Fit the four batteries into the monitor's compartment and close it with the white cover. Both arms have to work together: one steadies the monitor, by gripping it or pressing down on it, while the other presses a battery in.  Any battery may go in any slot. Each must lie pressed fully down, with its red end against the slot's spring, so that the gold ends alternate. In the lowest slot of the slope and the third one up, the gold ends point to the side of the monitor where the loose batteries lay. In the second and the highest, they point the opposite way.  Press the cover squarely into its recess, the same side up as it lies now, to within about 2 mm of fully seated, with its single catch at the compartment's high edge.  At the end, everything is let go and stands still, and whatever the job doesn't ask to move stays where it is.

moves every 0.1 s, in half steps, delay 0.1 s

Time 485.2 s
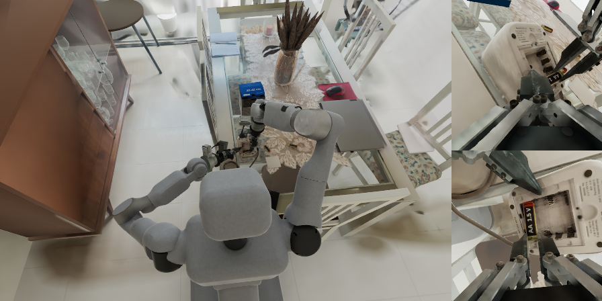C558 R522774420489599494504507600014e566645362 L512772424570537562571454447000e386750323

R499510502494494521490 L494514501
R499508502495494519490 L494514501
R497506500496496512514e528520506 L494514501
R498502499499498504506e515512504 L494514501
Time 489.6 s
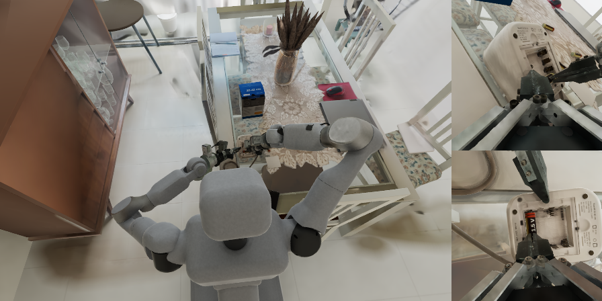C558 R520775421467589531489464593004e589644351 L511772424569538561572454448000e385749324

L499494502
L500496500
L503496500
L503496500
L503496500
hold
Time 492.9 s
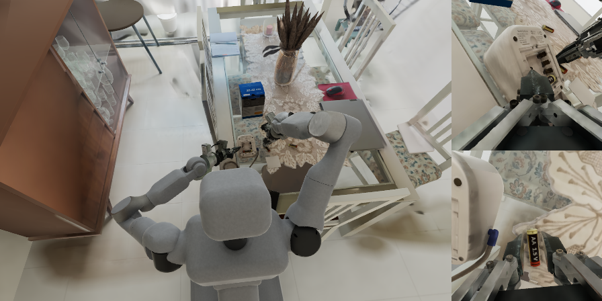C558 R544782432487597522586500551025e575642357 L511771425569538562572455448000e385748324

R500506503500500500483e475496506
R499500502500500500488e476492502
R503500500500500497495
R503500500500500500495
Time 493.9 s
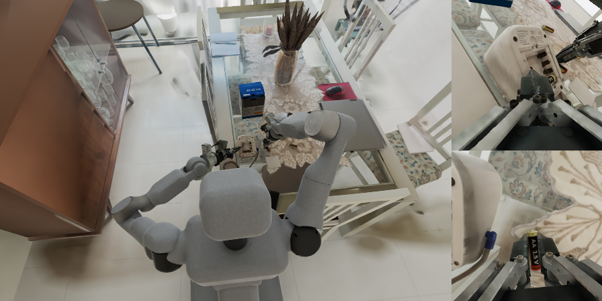C558 R544784432487597522586500551014e572642358 L511771425569538562572455448000e385748324

R485446496505478506490
R478436493510456513490
R473438486512444517504e532478462
R463446482514438518500e530486470
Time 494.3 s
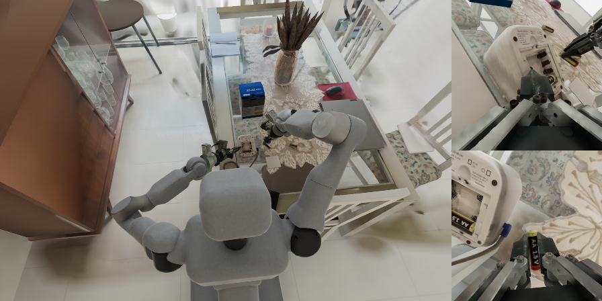C558 R541774430476595522572502569013e576638352 L511771425569538562572455448000e385748324

R458462475514436518500
R455474473512436520500
R450484474512434520500
R444490477514434518490
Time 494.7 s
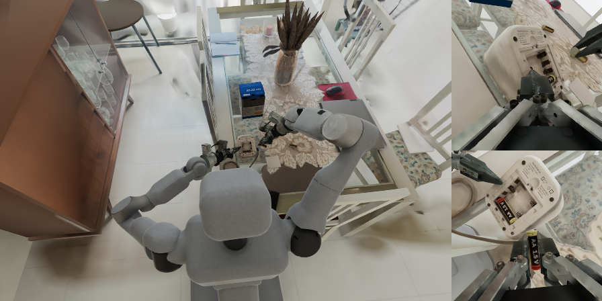C558 R532767425455588513530501595013e582638350 L511771425569538562572455448000e385748324

R439500481512438517490
R434506484511442516504
R445512493507462511500
R457512500504478505500
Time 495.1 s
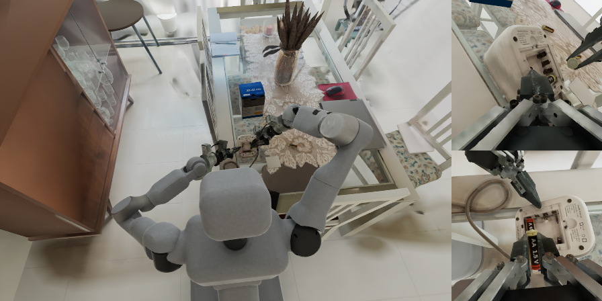C558 R520767421443582498488493599013e583645355 L511771425569538562572455448000e385748324

R476506499502490504500
R490502500500496503490
R497500500500500500504
hold
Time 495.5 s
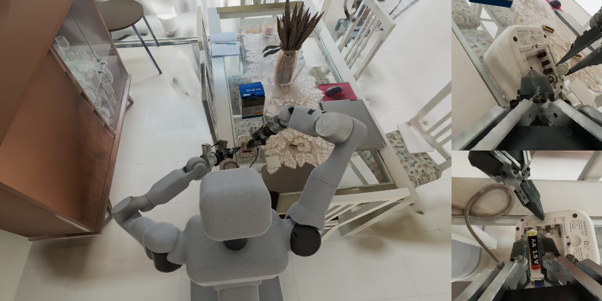C558 R516768421441581495481492598013e582647358 L511771425569538562572455448000e385748324

hold
R497498500500498500490
hold
R497498500500500500504
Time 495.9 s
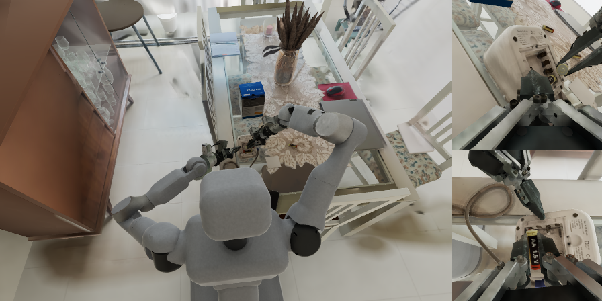C558 R516768421442581495481492598013e582647358 L511771425569538562572455448000e385748324

hold
hold
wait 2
R492506501502498501500 L500514500
R483510502503496502490 L500526500
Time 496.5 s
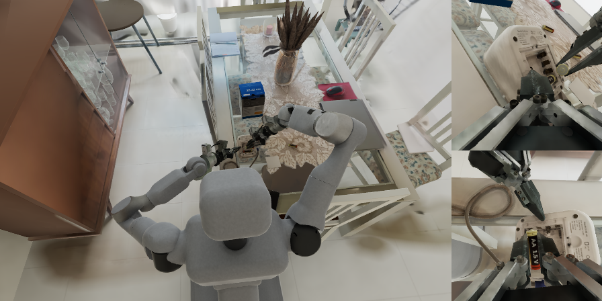C558 R515768421441581495481492598013e581647359 L511771425569538562572455447000e385748324

R483520502 L498524499
R488526506502496501504 L496516499
R494524505 L494516501
R499520504500500500490 L494516501
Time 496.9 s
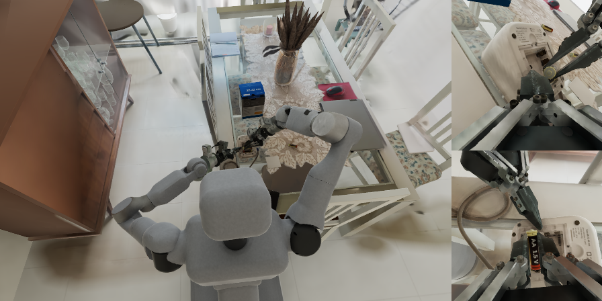C558 R512771422441580495478490597013e580649361 L512772425570537561571454447000e385749324

R505510504 L494516501
R509504502500500500504 L494514501
R512502501 L494514501
R516504499500500500490 L494514501
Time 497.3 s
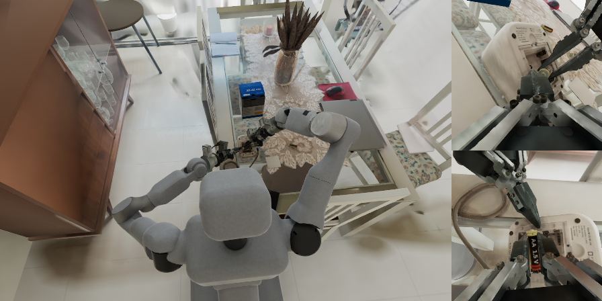C558 R513773423440580495479490597013e579650362 L512772425570537562571454447000e385749324

R513506500501502493490 L494514501
R509508502499506484504 L494514501
R506510502499508479500 L494514501
R506512502498508476490 L494514501
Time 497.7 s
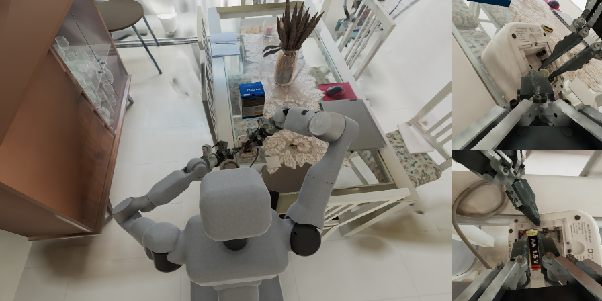C558 R513773423445584497481491598013e577648361 L512772425570537562571454447000e385749324

R504512501500508477490 L494514501
R504510501502506478504 L494514501
R507506501501504488514 L494514501
R506504499501500496506 L494514501
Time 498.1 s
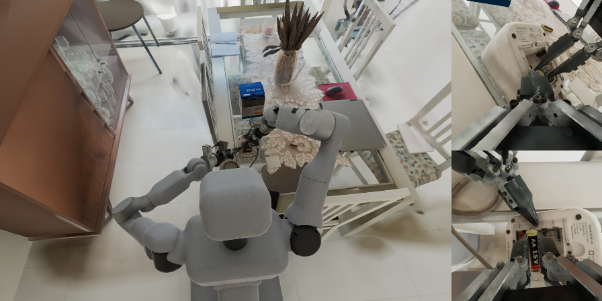C558 R513775424457590499484493599014e569644361 L512772425570537562571454447000e385749324

R506502499 L494514501
R504498498e518506499 L494514501
R505488496e523500493 L494514501
R501478493 L494514501
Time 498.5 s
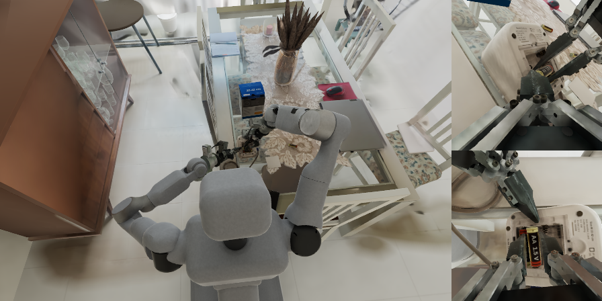C558 R514775423459591500484493598020e570644360 L512772425570537562571454447000e385749324

R504482495511504499500 L494514501
R508488496524508496500 L494514501
R514492488531508493500 L494502501
R514494485535510491500 L494488501
